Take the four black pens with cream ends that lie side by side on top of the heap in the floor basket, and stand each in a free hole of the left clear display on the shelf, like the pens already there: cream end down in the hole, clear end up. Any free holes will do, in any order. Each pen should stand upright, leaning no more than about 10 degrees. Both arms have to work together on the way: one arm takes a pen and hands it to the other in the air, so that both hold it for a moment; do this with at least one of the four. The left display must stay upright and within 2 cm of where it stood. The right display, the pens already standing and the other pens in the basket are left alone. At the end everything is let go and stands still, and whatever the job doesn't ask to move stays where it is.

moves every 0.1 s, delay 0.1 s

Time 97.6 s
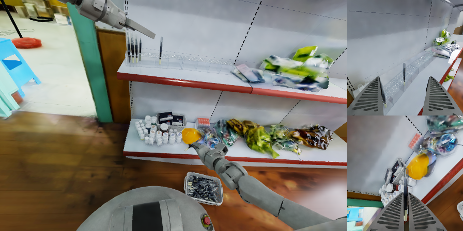C541 R550668381476553582559575469008e608590241 L473538420563541566572500431119e394525288 E486542

R479440518516493493493
R479442516516493492493
R479443514515494492493
R478442513515494491493
R477441511515494491493
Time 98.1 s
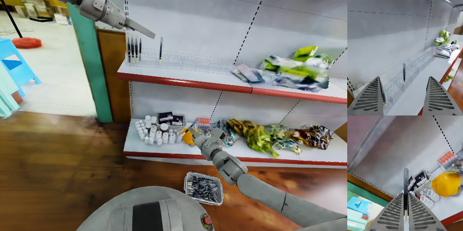C541 R539641388471534590572570497008e612587244 L473538420563541566572500431119e394525288 E486542

R477441510515495490493
R476441508515495489493
R475441507515495489493
R475442505515495488493
R474443505514495487493
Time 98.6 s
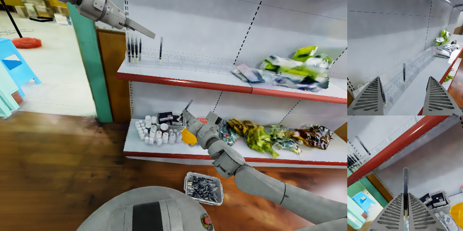C541 R528613391467516593583552520008e613585250 L473538420563541566572500431119e394525288 E486542

R474442505513495486493
R474441505514495486493
R474441505514494485493
R474442505513495485493e504486530
R475440505513495484493
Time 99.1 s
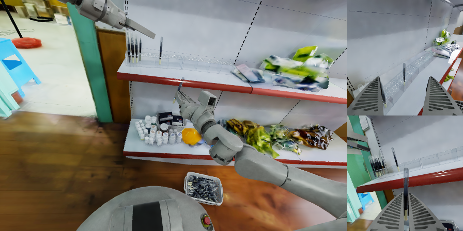C541 R515587392461505592590524537008e615582260 L473538420563541566572500431119e394525288 E486542

R474438505513494484493
R476439511509496489493
R478437517506498494493
R480439528504500498493
R482443537504500500493e466508548
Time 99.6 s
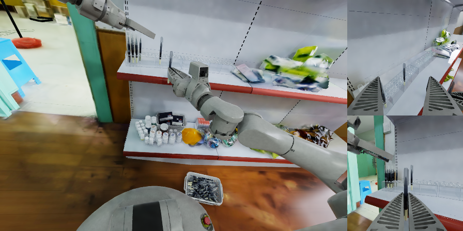C541 R502562397455502589589502545008e612578277 L473538420563541566572500431119e394525288 E486542

R488459540
R493472538
R496481536
R497486524
R499490525
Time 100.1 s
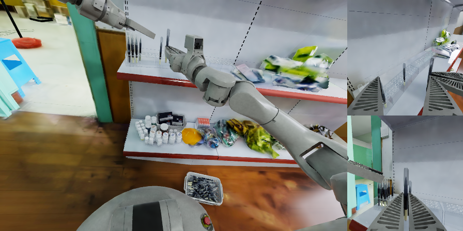C541 R498548415455500590590501545008e600579293 L473538420563541566572500431119e394525288 E486542

R501494532
R503494537
R502494527
R502494522
R502495521
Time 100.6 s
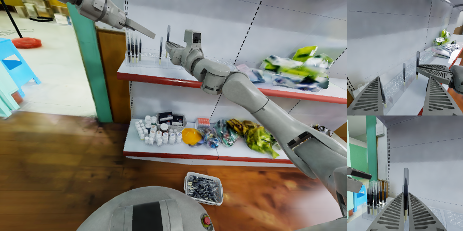C541 R498547428455500589589501545008e595578299 L473538420563541566572500431119e394525288 E486542

R502496519
R501495516
R501494513
R501493510
R501494508
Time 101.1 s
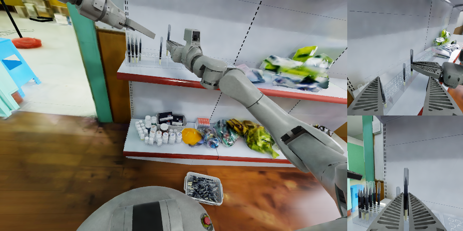C541 R499548436455500589589501545008e592578302 L473538420563541566572500431119e394525288 E486542

R501495507
R501495507
R500494507
R500494506
R501494505
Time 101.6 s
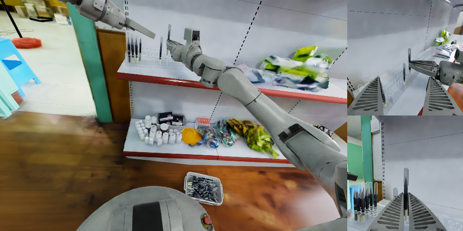C541 R499548439455500589589501545008e590577303 L473538420563541566572500431119e394525288 E486542

R501495503
R500494501
R500495501
R500495501
R500496501
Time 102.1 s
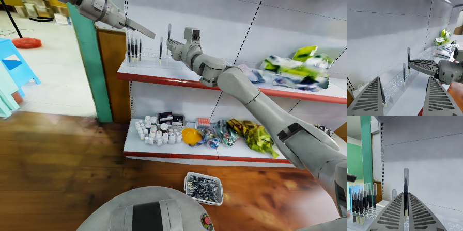C541 R499547440455500589589501545008e590577304 L473538420563541566572500431119e394525288 E486542

R500498500
hold
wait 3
R500503500501500500493
R501505501502500501493
R501509501503500502493
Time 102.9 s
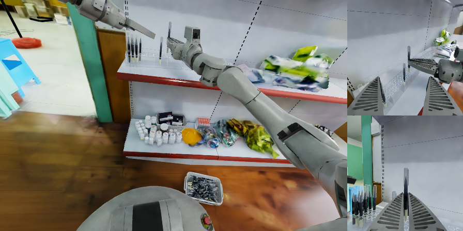C541 R499546440455497589589500545008e590577303 L473538420563541566572500431119e394525288 E486542

R501510500503500502493
R500513499
R500513500
R499513500
R499512500
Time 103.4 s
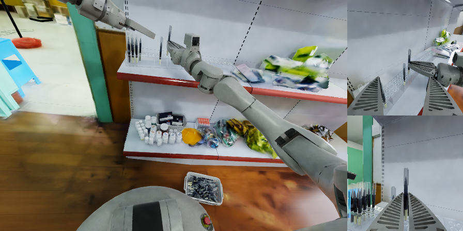C541 R500550440455493589589500545008e590580301 L473538420563541566572500431119e394525288 E486542

R500512500
R500512500
R500512500
R500512500
R500512500
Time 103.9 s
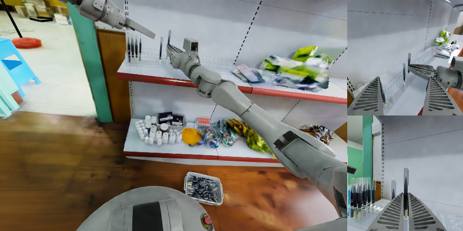C541 R500554440455493589589500545008e590582299 L473538420563541566572500431119e394525288 E486542

R499512500
R499509500
R500508500
R500508499
R500509499
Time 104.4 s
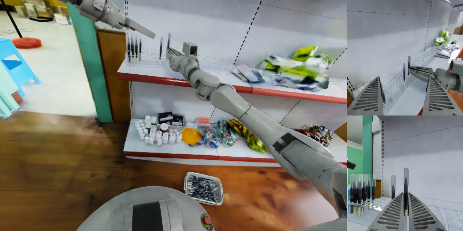C541 R500558440455493589589500545008e589583298 L473538420563541566572500431119e394525288 E486542

R500508500
R500508500
R499509500
R499507500
R500504500
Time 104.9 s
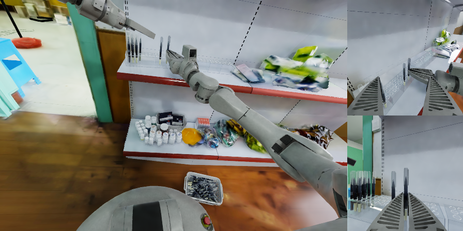C541 R500560440455494589589500545008e589584298 L473538420563541566572500431119e394525288 E486542

R500503500
R500503500
R500503500
R500502499
hold
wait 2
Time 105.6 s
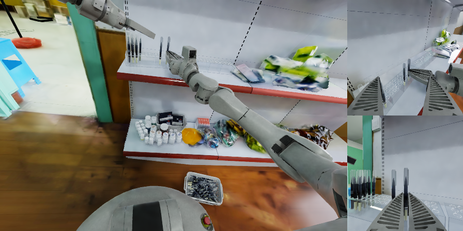C541 R499561440455494589589500545008e589584297 L473538420563541566572500431119e394525288 E486542

hold
R500500500500500500519
R500500500500500500519
R501501500500500500517
R501501499
R505500485
R510498471
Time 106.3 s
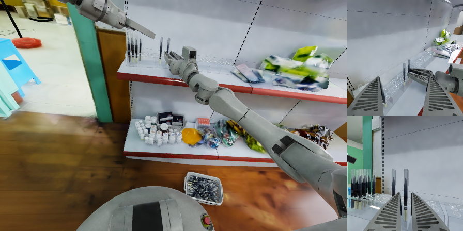C541 R500562439455494589589500545025e590584296 L473538420563541566572500431119e394525288 E486542

R515498466
R511501476
R511501476498501502511
R513498471497502505511
R513499465498502505507
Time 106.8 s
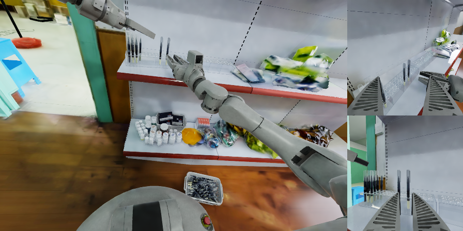C541 R504561425456494590590503544032e600583288 L473538420563541566572500431119e394525288 E486542

R509502475498501504500
R510502475497502505500
R514499471496503508500
R513500465495502509500
R509503475496502506500
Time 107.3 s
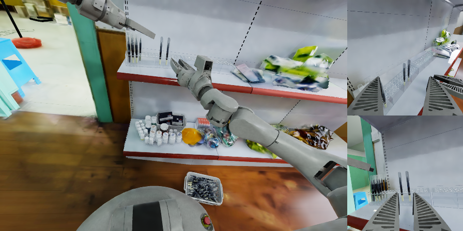C541 R510560410460494591590515541035e608582277 L473538420563541566572500431119e394525288 E486542

R510506475496502506500
R514506472495502508500e517489478
R515510467494502509500e519487474
R511509477496502506500
R511515479496502506500
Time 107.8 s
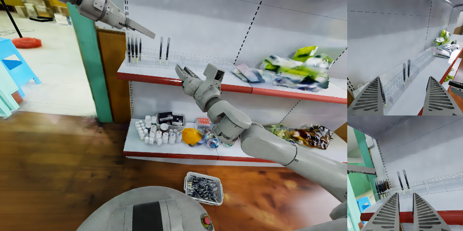C541 R515562396463496593588530536035e616578267 L473538420563541566572500431119e394525288 E486542

R516518477495502508500
R518522473494502509500
R512519481495502506500e503503473
R511523486495502505500e498510472
R513529487494502507500
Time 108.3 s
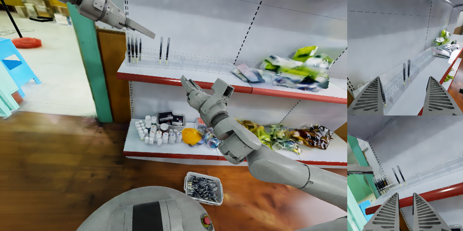C541 R521570386467499594585543531035e619576255 L473538420563541566572500431119e394525288 E486542

R516533486494502508500
R513522491496502506500
R512523495496502506500
R513528497495502507500
R515537496493502508500
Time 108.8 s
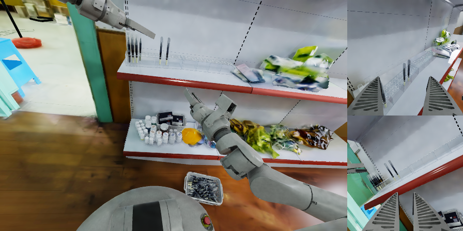C541 R527583381469503595580555525035e619578245 L473538420563541566572500431119e394525288 E486542

R511527496495502505500
R511527497495502505500
R512531497494502507500
R514537497493502507500
R510526497495502505500
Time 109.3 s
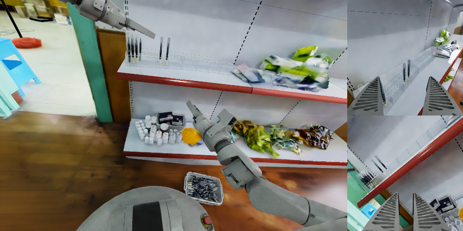C541 R532598379471509595574565517035e617580238 L473538420563541566572500431119e394525288 E486542

R511526497495502505500
R512531497494502506500
R514537496493503506500
R510526497495502504500
R511526498495502504500
